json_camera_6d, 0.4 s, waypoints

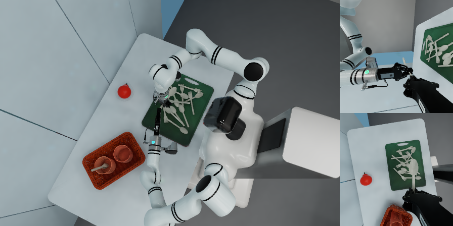R -32 -42 1109, 0 28 96, 82 55 -16, 9. L -53 -15 1098, 8 -93 35, -5 35 94, 3. Camera 1312, 0 -29 -96
{"right": {"position": [-0.032, -0.042, 1.109], "rotation": [0.570, -0.788, 0.234, 0.822, 0.547, -0.160], "gripper": 0.009}, "left": {"position": [-0.053, -0.015, 1.098], "rotation": [0.996, 0.092, 0.017, -0.048, 0.349, 0.936], "gripper": 0.003}}

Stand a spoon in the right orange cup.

{"right": {"position": [-0.032, -0.043, 1.109], "rotation": [0.564, -0.792, 0.234, 0.826, 0.541, -0.158], "gripper": 0.046}, "left": {"position": [-0.054, -0.016, 1.097], "rotation": [0.996, 0.092, 0.019, -0.050, 0.346, 0.937], "gripper": 0.000}}
